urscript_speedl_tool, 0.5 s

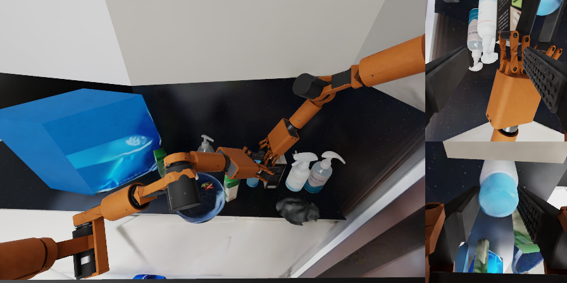R 162 573 465, -40 91 0, 1 1 -100, 38. L 170 479 390, 73 54 42, -52 3 86, 55. Base. Camera 701, 0 70 71, 100 -1 0

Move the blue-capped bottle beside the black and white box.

speedl(in_tool([0.002, 0.001, 0.007, 0.00, 0.00, 0.01]), a=5) # right
rq_move(63) # right
speedl(in_tool([0.000, 0.000, 0.000, 0.00, 0.00, 0.00]), a=5) # left
rq_move(57) # left
set_base([0.000, 0.000, 0.000])
